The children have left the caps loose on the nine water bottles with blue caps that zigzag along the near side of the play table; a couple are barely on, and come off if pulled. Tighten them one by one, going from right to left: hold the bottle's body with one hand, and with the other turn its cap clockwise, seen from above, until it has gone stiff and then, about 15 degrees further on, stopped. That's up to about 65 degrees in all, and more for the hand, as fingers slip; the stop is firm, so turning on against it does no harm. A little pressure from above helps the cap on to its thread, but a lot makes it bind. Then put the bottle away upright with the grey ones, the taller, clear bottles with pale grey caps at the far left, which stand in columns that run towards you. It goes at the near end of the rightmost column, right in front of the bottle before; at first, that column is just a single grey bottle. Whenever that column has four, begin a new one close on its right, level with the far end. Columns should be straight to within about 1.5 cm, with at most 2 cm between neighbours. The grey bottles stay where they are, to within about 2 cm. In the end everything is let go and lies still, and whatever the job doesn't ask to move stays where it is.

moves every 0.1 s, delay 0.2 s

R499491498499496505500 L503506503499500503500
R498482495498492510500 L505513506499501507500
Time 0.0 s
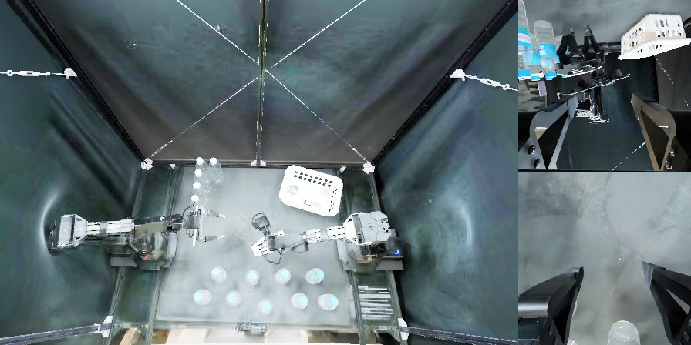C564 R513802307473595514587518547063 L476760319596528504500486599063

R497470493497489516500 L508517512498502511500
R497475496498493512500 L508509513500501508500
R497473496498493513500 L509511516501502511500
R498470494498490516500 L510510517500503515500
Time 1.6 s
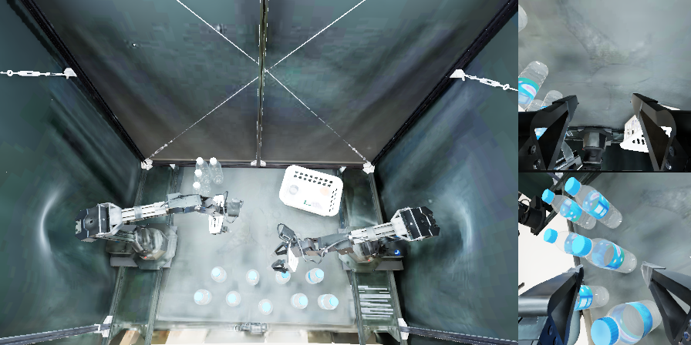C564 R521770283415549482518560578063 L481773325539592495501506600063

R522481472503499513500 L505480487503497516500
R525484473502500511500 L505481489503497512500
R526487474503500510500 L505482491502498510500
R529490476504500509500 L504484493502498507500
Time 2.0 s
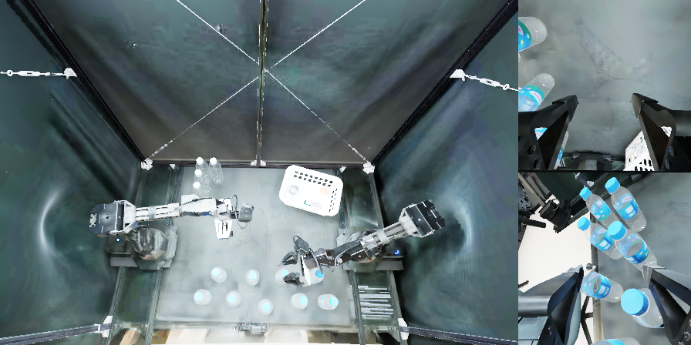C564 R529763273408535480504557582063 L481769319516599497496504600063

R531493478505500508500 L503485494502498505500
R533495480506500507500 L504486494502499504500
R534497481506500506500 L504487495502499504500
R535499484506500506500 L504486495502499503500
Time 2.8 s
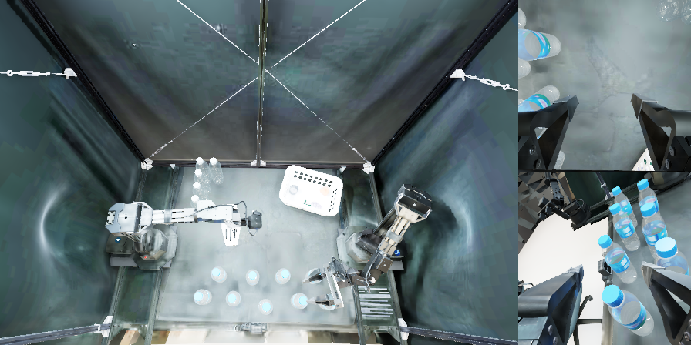C564 R554759259404520481492545589063 L481766314496600499492500600063

R537510491509500505500 L503490502501500496500
R538512493509499505500 L503490501501500496500
R538512495509499506500 L503490501501500496500
R538513497509499506500 L503491500500500496500
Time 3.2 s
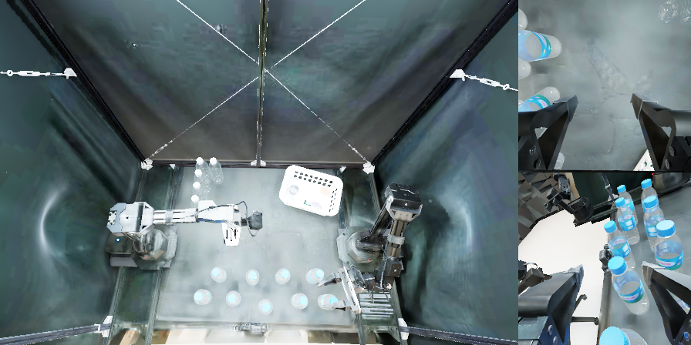C564 R568762255403516482489536592063 L481766315496600500492500600063

R537516499509499507500 L502492501500500497500
R534520499510499507500 L501494501
R532524500510499507500 L500497501
R527528501510499507500
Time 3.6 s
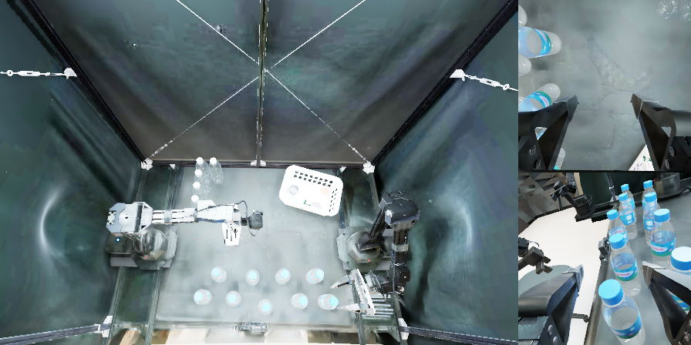C564 R581767254403511481484526595063 L482764314499600500492500600063

R524531501511498508500
R517531503510498508500
R512530503509498507500
R505519504507499505500
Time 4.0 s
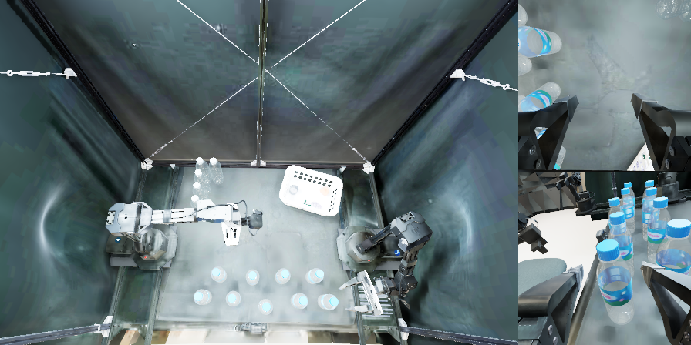C564 R590778254402506479480514597063 L482764314499600500492500600063

R501516503506499504500
R499517502505500504500
R499512502504500503500
R499510501503500502500
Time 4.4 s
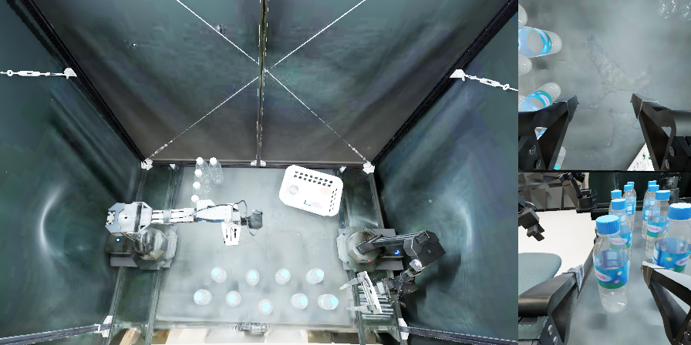C564 R592785255402503478479506597063 L482764314499600500492500600063

R499510501502500502500
R499508501
R499506501501500502500
R499506501
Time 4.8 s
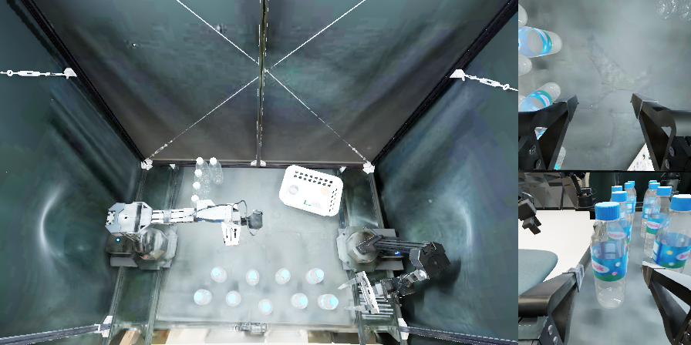C564 R591788255402502478478503598063 L482764314499600500492500600063

R499508501501499502500
R498508501502500502500
R498508501
R499508501501500501500
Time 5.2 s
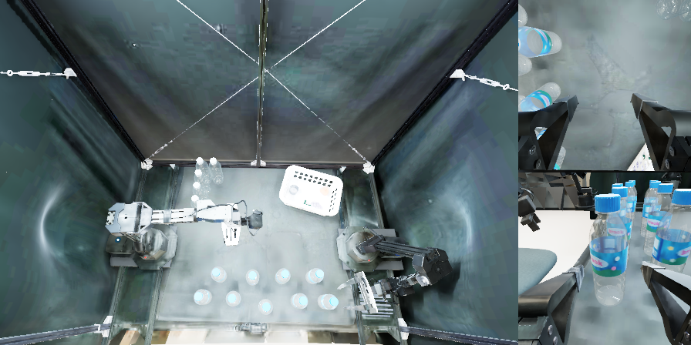C564 R591791255403500477477500597063 L482764314499600500492500600063

R499505501
R499502501
hold
hold
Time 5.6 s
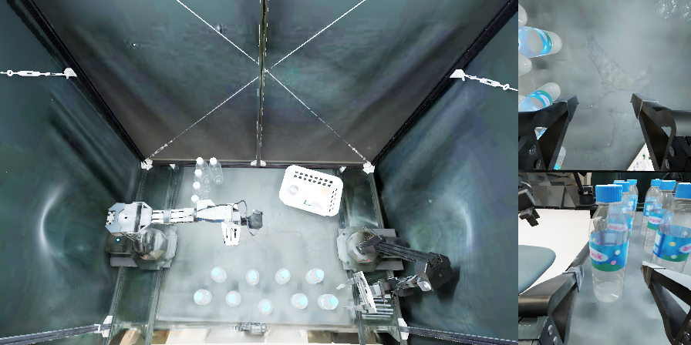C564 R591793255403500477477499597063 L482764314499600500492500600063

hold
hold
hold
hold
hold
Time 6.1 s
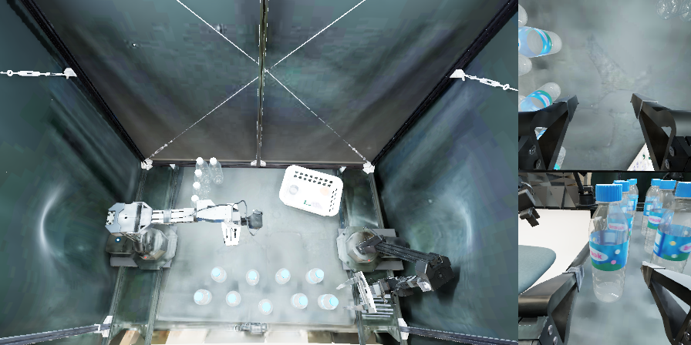C564 R591793255403500477477499597063 L482764314499600500492500600063

R492498498
R485496495
R476495493
R470495492
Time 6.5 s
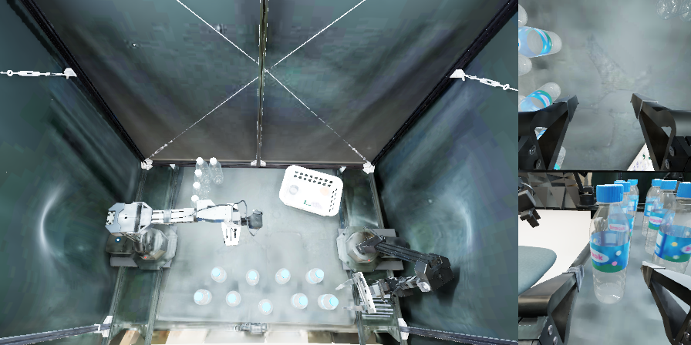C564 R589792254403500477477500597063 L482764314499600500492500600063

R470497493
R472498495
R479499496
R485499497
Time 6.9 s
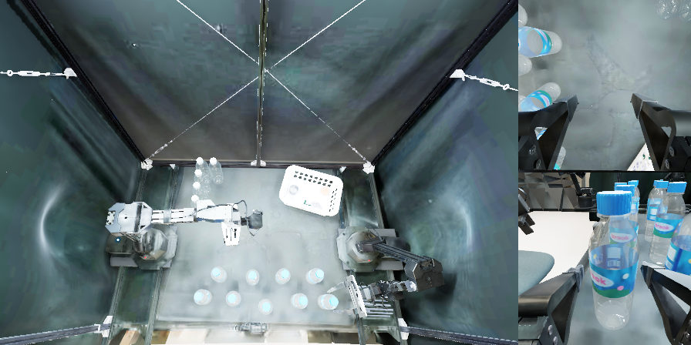C564 R579792251402500478478501598063 L482764314499600500492500600063

R492499498
R496499499
hold
R500499500
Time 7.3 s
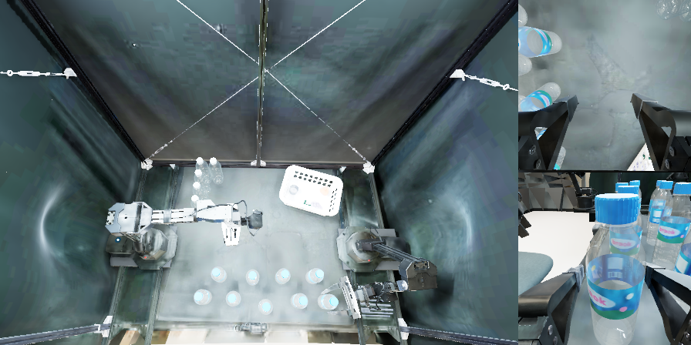C564 R575792250403500477477500597063 L482764314499600500492500600063

R501499501501500500466
R501499501501500500466
R501499500501499500478
R501499500501499500480
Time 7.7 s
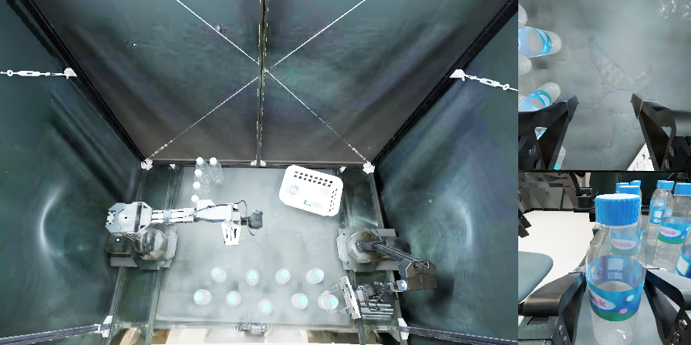C564 R575792250403500478478500597050 L482764315499600500492500600063

R501494501501500500480
R501489500500500500480
R501488500
R500489500
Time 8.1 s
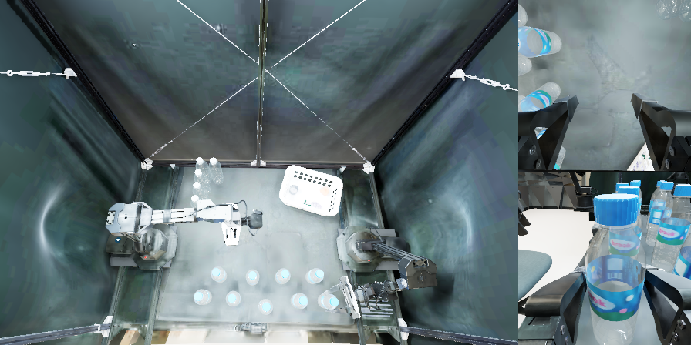C564 R575790251402501478478498598049 L482764315499600500492500600063

R498485500499501501490
R496480500
R494474502499502501490
R491469503498503500490
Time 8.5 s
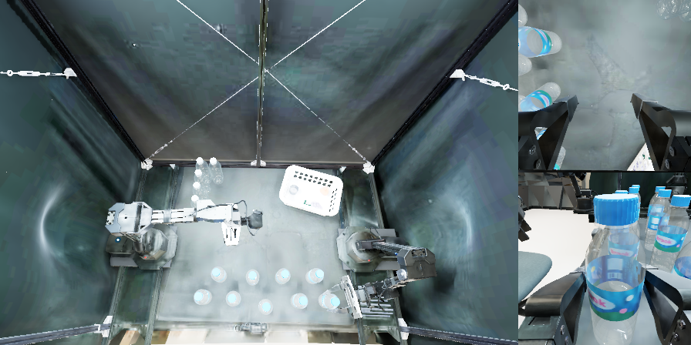C564 R574786251402500478478498598049 L482764315499600500492500600063

R490465504498503500490
R488463504498503500490
R487461504498503501490
R486460504497503501490
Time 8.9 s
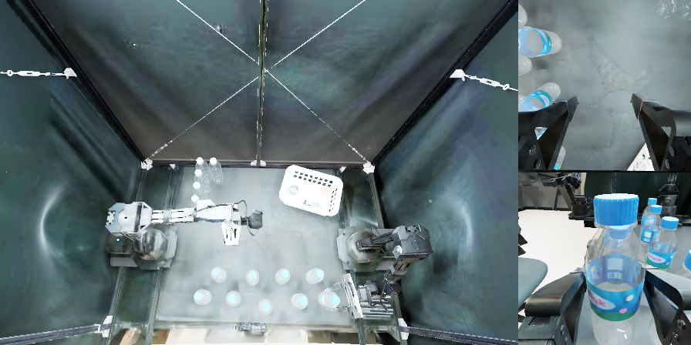C564 R571775253402501482482497598049 L482764315499600500492500600063

R485459503497503501490
R484459503496502501490
R482460504496502502490
R481459505496502502490
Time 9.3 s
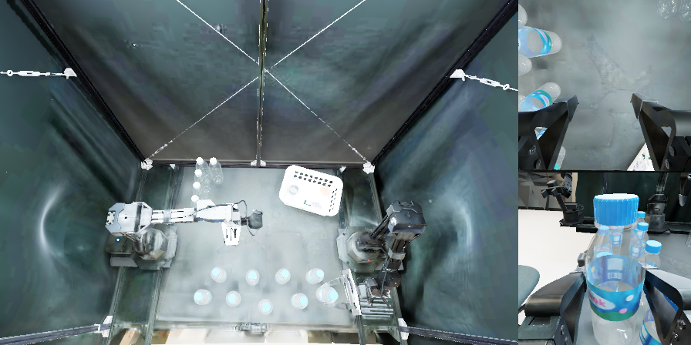C564 R566763257401502487486496599049 L482764315499600500492500600063

R479461508497503502490
R477463511497502502490
R475467514497502502490
R474470517497502503490
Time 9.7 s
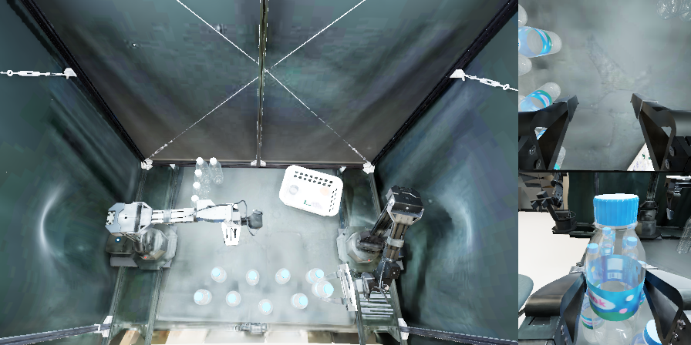C564 R559753262400503491491497599049 L482764315499600500492500600063

R473474519497502503490
R472477521498502503490
R471480522499501503490
R471482523499501503490
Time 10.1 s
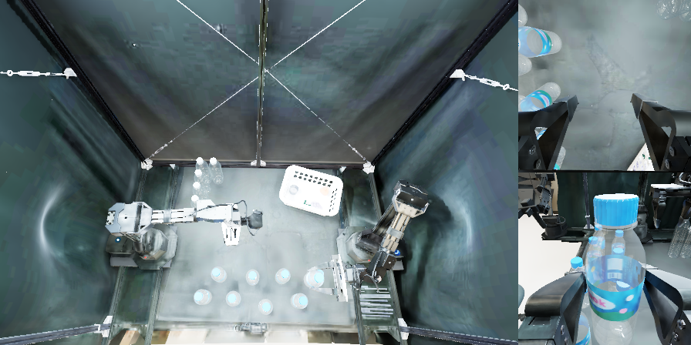C564 R551749271400503495495499600049 L482764315499600500492500600063

R471486523499501503490
R471489524499501503490
R471493524500501503490
R470497525500501503490
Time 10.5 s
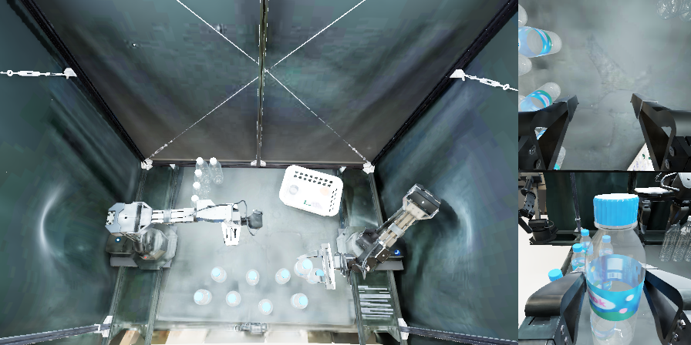C564 R541747281400503497497500600049 L482764315499600500492500600063

R471501524501501502490
R471504524
R471506524502501502490
R470508524502502502490
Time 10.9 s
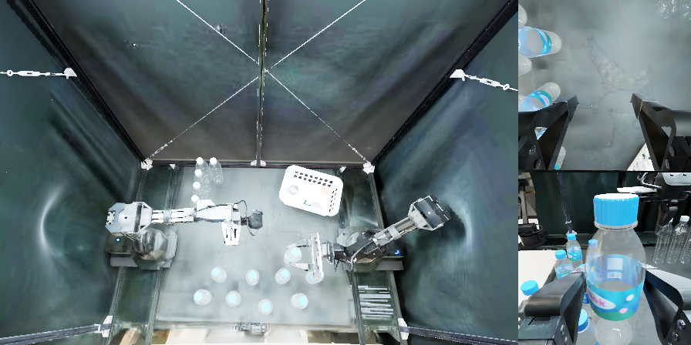C564 R533751291400503499499501600049 L482764315499600500492500600063

R471509522502502503490
R471509522501501504490
R471509521500501504490 L505500499
R471511521500501504490 L510499501
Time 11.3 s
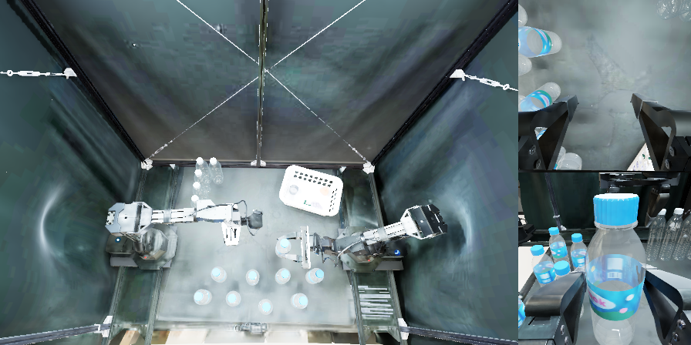C564 R525759300400504502502500600049 L482764315499600500492500600063

R473514519501501504490 L516501500500501500500
R474516518500501504490 L518502501
R475518518500502504490 L520502501500502501500
R475518517500502505490 L520501501
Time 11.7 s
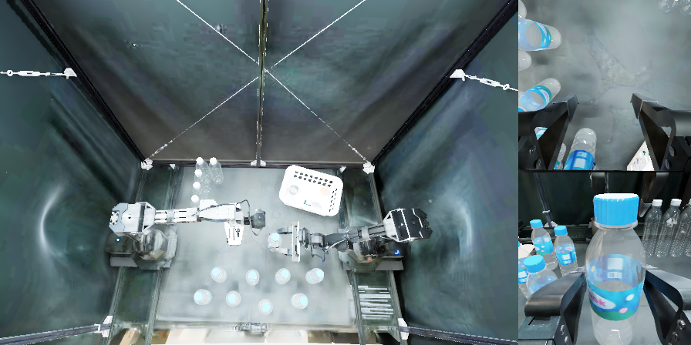C564 R518768307400505503503499600049 L487763315500600500492500600063

R477519516499501505490 L521502501500502501500
R479518515499501505490 L521502501
R482514512499501504490 L521501502500502500500
R484510510499501504490 L520501502
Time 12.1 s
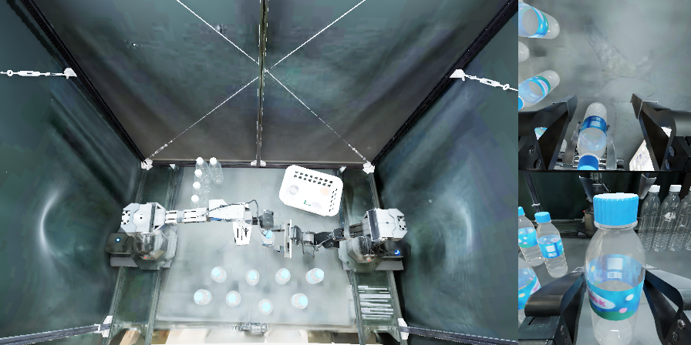C564 R512779312400505505505499600049 L494764315499600500495500600063

R486507508499501504490 L520501502500502500500
R487504507499501504490 L520501502
R489501506500501504490 L520502502500502500500
R489499506500501504490 L520503502
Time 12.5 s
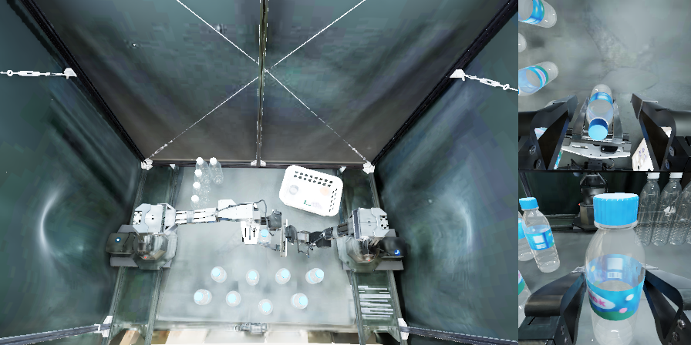C564 R510786314400505506506499600049 L501764316500600500497500600063

R490498505499501504490 L518505502500502500500
R490497505500501505490 L517508502
R491494504500501505490 L510506501
R492494505500501504490 L507506501
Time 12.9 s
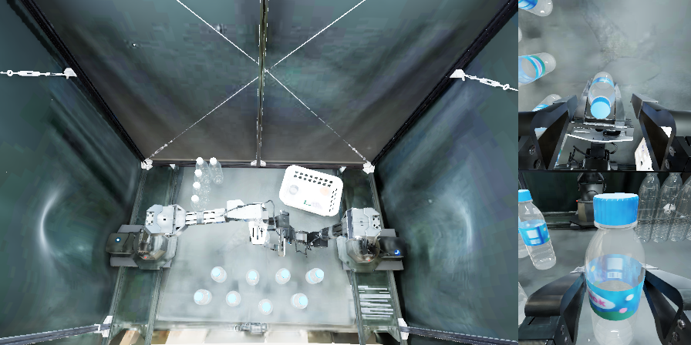C564 R509789314400505506506499600049 L508766316500600500499500600063

R492496505500501504490 L506507501
R492494505499501504490 L505505501
R492492505500501504490 L504506501
R492491504500501504490 L503506500
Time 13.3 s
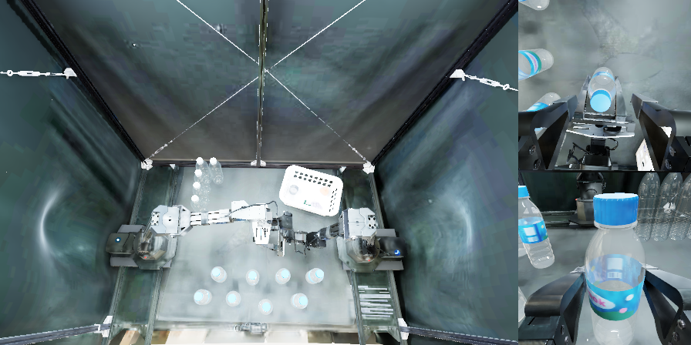C564 R508791315400504506506499600049 L510768317499600500499500600063

R493490504500501504490 L503507500
R493490504500500504490 L502508501
R493490504499500504490 L500511501
R495493503 L498511501
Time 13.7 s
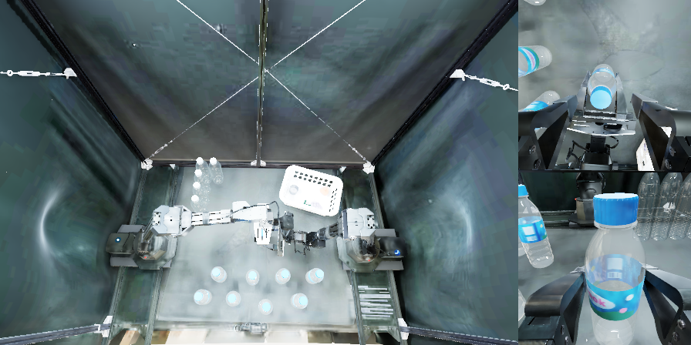C564 R508790315400504506506499600049 L511769317501600500499500600063

R497495501 L498509501
R498497499 L498506501
L497504501
L497505500
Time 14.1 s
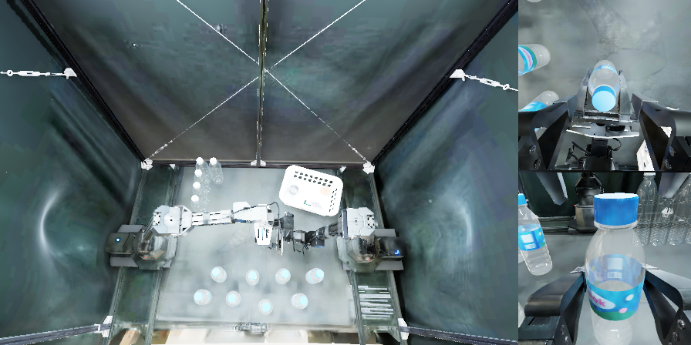C564 R506788316400501507507500600049 L512771317501600500499500600063

L497504501
L499501501
hold
hold
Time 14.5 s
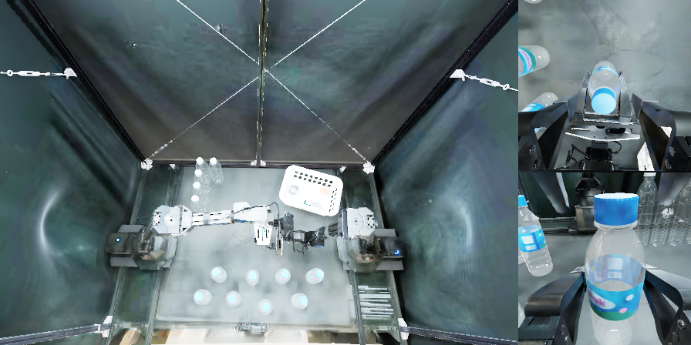C564 R506788316400501507507500600049 L511772317500600500499500600063

hold
L499501499500501501484
L499503499500501501484
L499502499500501500460
L500502499500500500467
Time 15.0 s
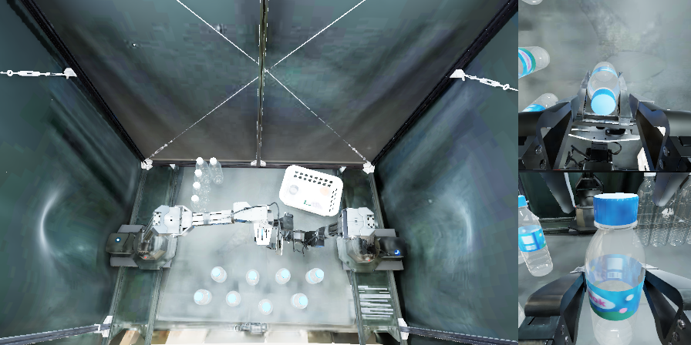C564 R506788316400501507507500600049 L511772317499600500500500600049

L500500499500500500481
L500500499500500500489
L500500499500500500489
L501500500500500500489
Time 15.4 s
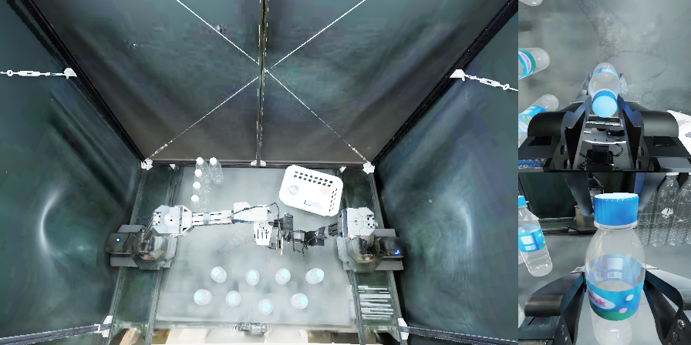C564 R506788316400501507507501600049 L511773317499600500500500600028

L501501500500519500490
L501501500500538500490
L501501500500548500490
L501501499500550499490
L501500500500550499490
L501500498500550500490
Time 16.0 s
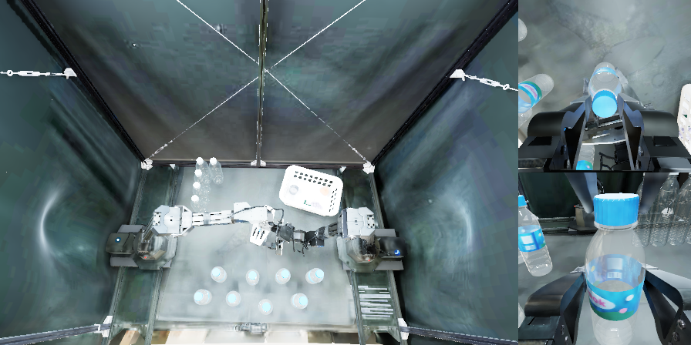C564 R506789316400501507507501600049 L512773317499600500553500585028

L501500499500550500490
L501500498500552500490
L499499498499534500490
R500500498501500500481 L497498498499514501490
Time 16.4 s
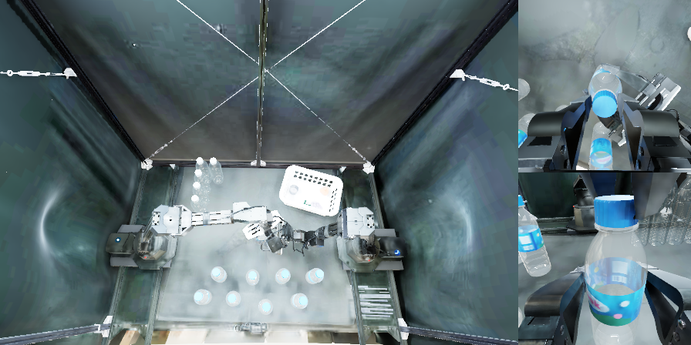C564 R506788317400501507507501600048 L513773317501600501593499536028

R501500498501500500517 L496499497499504501490
R500500499500500500518 L496498497500503501490
R501501499500500499514 L497498497
R501503501 L499496496
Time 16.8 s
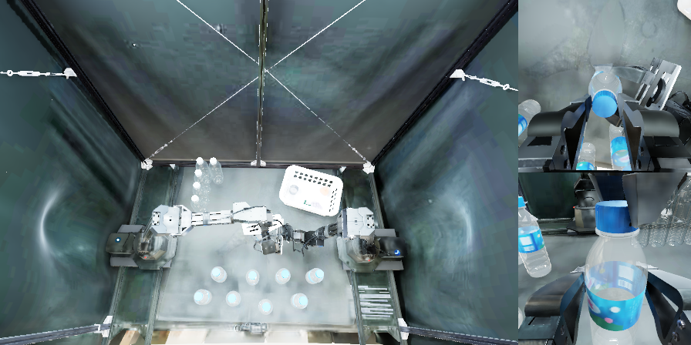C564 R506787316400500507507500600061 L513774317499600501597501525028

R501503501 L500496497
R501504501 L501496498
R501503501 L500496498
R501503501 L500496499
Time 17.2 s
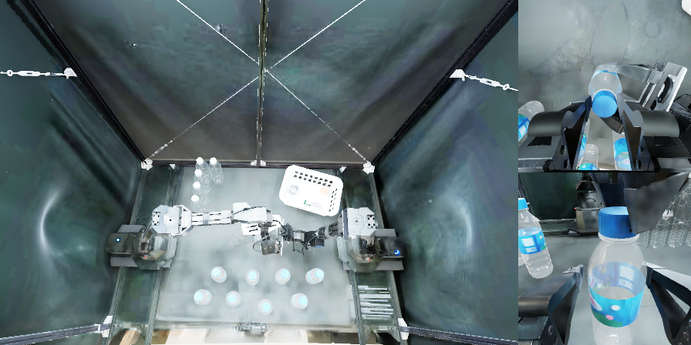C564 R506787316400500507507500600062 L512774317499600501597501525028

L501496499
L500497500
R501502500 L500497500
L500498500
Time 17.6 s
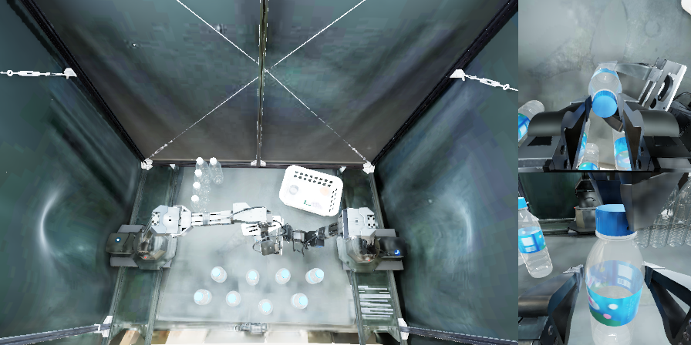C564 R506788316400500507507500600062 L512774317499600501597501524028

hold
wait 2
R505499503 L498498503500499500490
R510496505500501500500 L496496506500498500490
R517490508500503500500 L489497512500496501490
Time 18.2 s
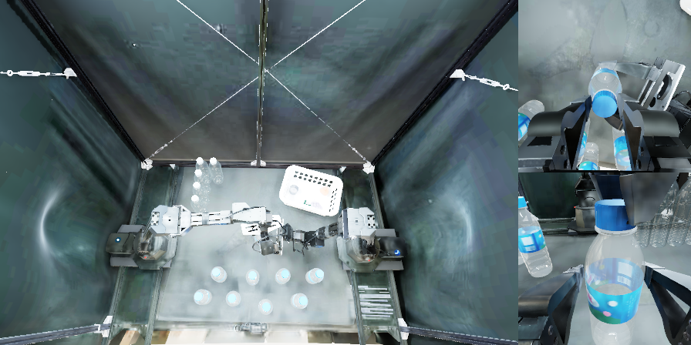C564 R507788316400501507507500600062 L512773317500600501597500524028

R524484511500504501500 L484499518499494501490
R529479508500504501500 L479500527500492501490
R530478504500505501500 L477501531500491500490
R530477497500504500500 L475502533500490500490
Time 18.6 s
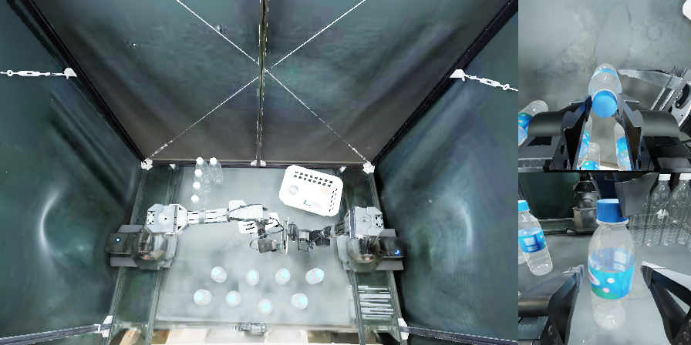C564 R514783318400501510510500600062 L508772321500600500596500528028

R529476490500503500500 L473503534500490501490
R527477483 L473504533500490501490
R525478481500502500500 L473505532500490502490
R524479479 L473504532500490502490
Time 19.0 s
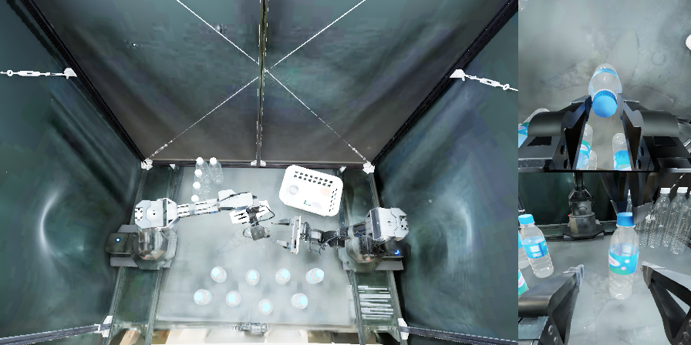C564 R525774316401500514514500599062 L499771331500600500593500538028

R524480478499502499500 L473504533500490501490
R524482478 L473505533500490501490
R524484477 L472505533500490501490
R524488475 L473505533501491502490
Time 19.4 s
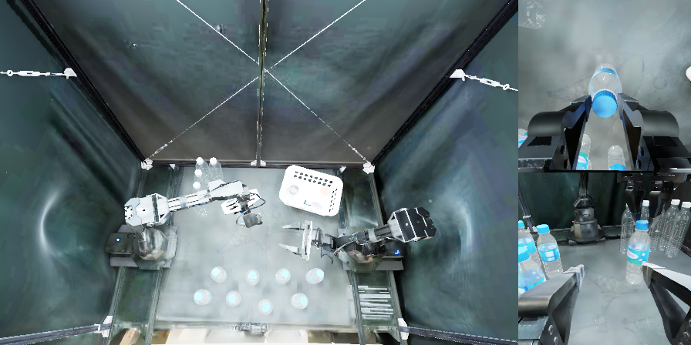C564 R533765309401499517517498599062 L490771342500600500588500548028

R525490475 L473505532500491502490
R525494473 L473506532500491502490
R526496473 L472506532500490502490
R527500474 L472506533500490502490
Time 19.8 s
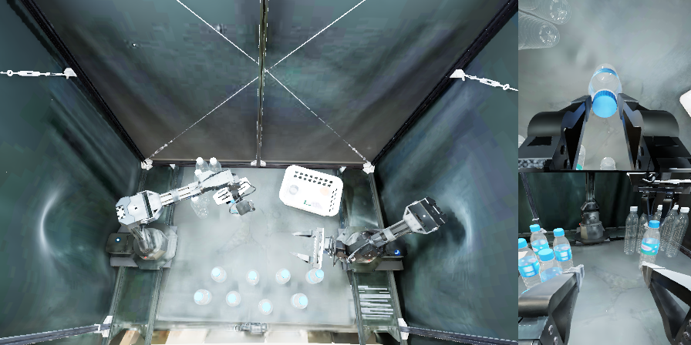C564 R543760300401499517517499599062 L481770352500600501582499557028

R528504474 L472507532499491502490
R528506474 L472506532499491502490
R528507474 L472507532499490502490
R528510474502499499500 L473506529500491502490
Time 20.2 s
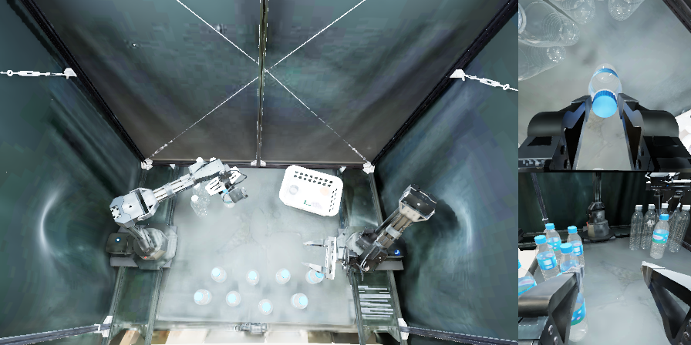C564 R553760291401500516516501599062 L471770363500600501576499565028

R528510473 L475507526500492502490
R528511474 L479506522499493501490
R528512474500499501500 L481507519499494502490
R528515476 L485509515499495502490
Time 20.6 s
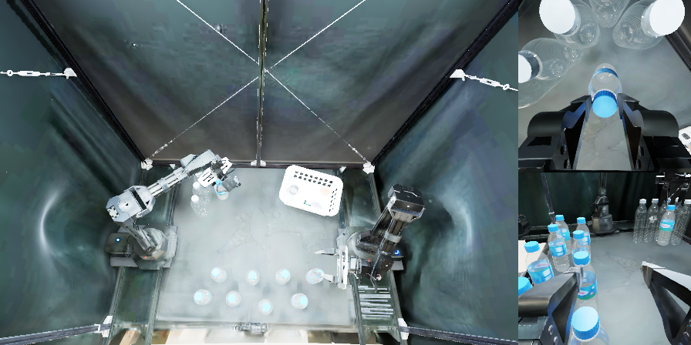C564 R564764283401501515515499599062 L463770372500600502569499572028

R528518477 L487510512499496501490
R526524482 L490512509499498501490
R524528486 L492513507
R519530491 L495514505499498502490
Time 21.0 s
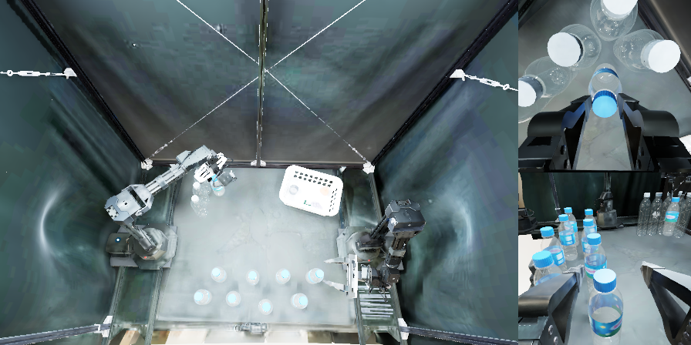C564 R574770276401500515515500599062 L459771377500600502566498575028

R515530493 L496514503498498502490
R509520496 L497512503
R506518496 L497514503498498502490
R503518497 L497516502498498502490
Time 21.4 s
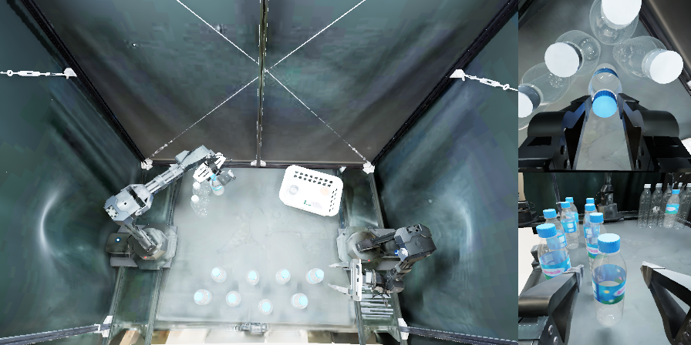C564 R579780275401500515515500599062 L458773377500600502566498575028

R502514497 L497514502
R502513497 L497512502
R502513498 L498511502498499502490
R502510497 L498511502498499502490
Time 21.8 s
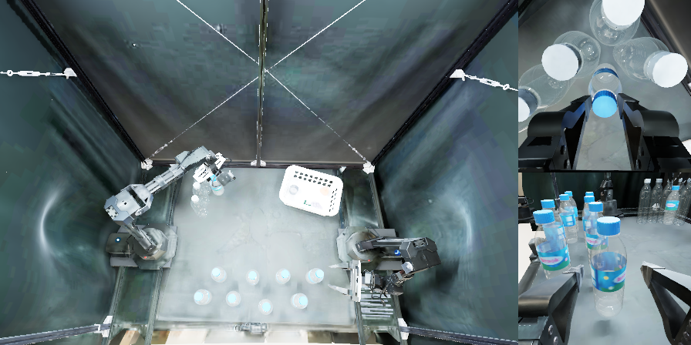C564 R580784275401500515515500599062 L458774377501600502566498575028

R501508497 L498509502
R501509498 L498507501
R500507498 L499504500
R500507498
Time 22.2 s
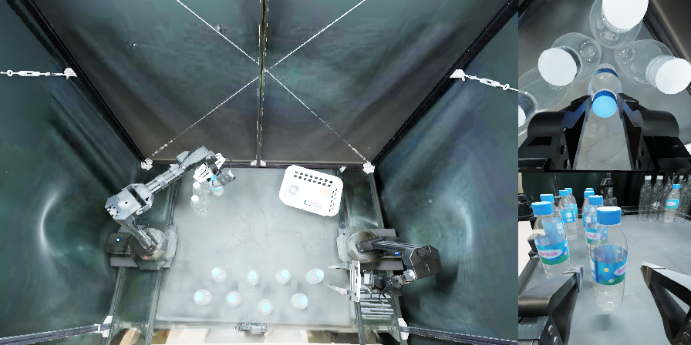C564 R580787275401500515515499599062 L457776378499600501565500576028

R500507499
R500509499
R500510498
R500507498
